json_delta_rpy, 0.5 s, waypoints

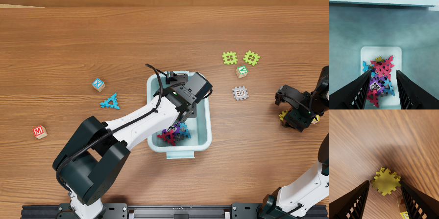R 302 -372 22, 5 11 -99, 78 -63 -3, 62. L 326 -3 72, 41 -3 -91, 2 -100 4, 51. Camera 13 33 896, 34 1 -94, 0 -100 -1

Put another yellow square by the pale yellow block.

{"right": {"position": {"x": 0.1, "y": -1.1, "z": 0.6}, "rotation": {"roll": -0.3, "pitch": -0.3, "yaw": -0.5}, "grip": 0.79}, "left": {"position": {"x": 7.6, "y": -4.9, "z": -6.9}, "rotation": {"roll": 3.5, "pitch": -0.1, "yaw": -4.3}, "grip": 0.51}}
